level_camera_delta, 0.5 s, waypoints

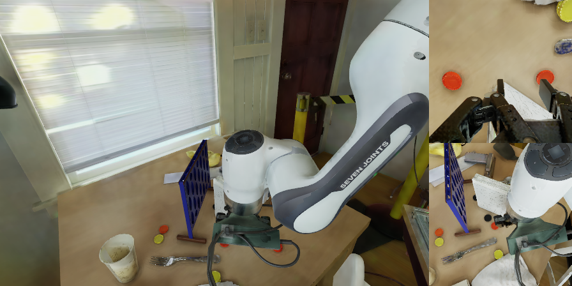R 45 513 394, 1 98 18, -99 -2 15, 46. Camera 601, -3 47 88, 100 7 0

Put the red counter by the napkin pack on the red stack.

R452530535489519500501
